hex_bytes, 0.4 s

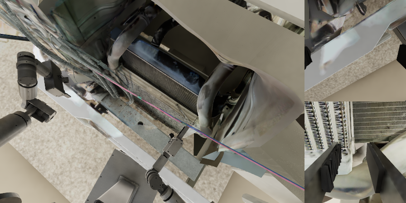R 182 840 126, 63 1 78, 6 -100 -3, 28. L -498 822 356, 2 100 -2, 34 -2 -94, 96. Camera 1118, 0 95 32, 100 0 0

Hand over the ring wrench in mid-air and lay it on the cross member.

7E97EF8237E286A714B7D800800800800800800000
